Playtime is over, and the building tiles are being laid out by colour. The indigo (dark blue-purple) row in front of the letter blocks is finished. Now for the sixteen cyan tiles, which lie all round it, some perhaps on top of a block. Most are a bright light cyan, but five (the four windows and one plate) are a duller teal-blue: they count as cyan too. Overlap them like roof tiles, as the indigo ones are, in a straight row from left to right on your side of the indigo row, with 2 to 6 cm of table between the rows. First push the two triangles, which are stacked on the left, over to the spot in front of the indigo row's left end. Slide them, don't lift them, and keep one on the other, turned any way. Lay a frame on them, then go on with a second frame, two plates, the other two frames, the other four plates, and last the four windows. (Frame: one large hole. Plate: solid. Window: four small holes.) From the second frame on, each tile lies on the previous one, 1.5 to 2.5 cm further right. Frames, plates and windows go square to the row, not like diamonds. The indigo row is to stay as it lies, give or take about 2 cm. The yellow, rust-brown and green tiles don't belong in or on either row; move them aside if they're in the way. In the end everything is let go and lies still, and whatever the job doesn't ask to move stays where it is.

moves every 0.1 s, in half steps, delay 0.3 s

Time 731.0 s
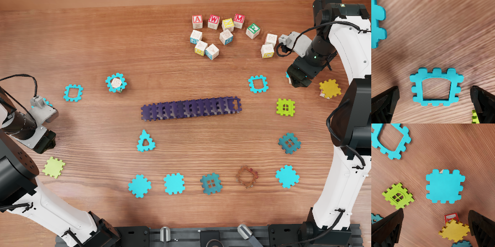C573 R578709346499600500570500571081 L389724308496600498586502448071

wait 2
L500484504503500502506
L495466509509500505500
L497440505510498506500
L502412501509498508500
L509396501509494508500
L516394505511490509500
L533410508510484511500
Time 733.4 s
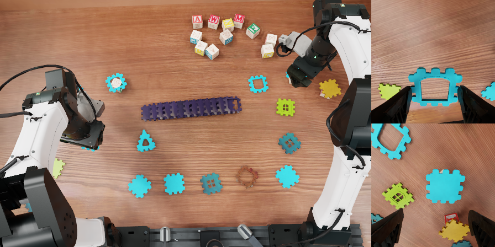C573 R578709346499600500570500571081 L433705301496600496597503476052

L574492498508464507500
L575498496508464507500
L568506496508468507500
L557508502508470507500
L545512503506474506500
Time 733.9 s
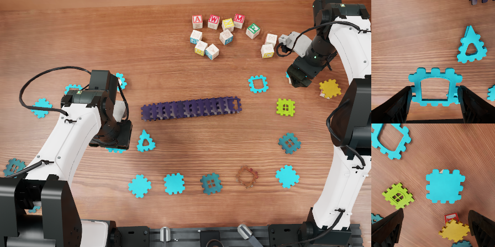C573 R578709346499600500570500571081 L450705299495600494599504490052

L526510504504480505500
L520512502504484505500
L519510504506490506500
L521512503504492505500
L517510503504494505500
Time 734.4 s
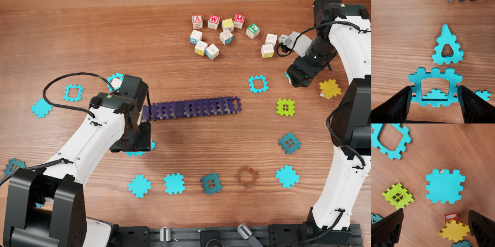C573 R578709346499600500570500571081 L461708298495600494600506503052

L516510505504494505500
L516508505504494505500
L516508505504496505500
L514508504505496503500
L509504505505496503500
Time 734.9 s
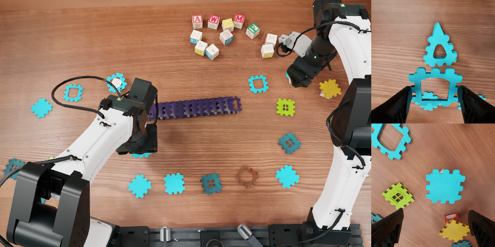C573 R578709346499600500570500571081 L465711297494600493600506505052

L504500505504496505500
L503498507504498505500
L503498507505498503500
L503498507505498503500
L503498507505498503500
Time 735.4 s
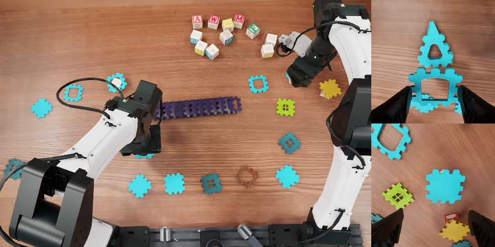C573 R578709346499600500570500571081 L466712297494600494600506506052

L501498505
L499498506
L497498505
L498498503
hold
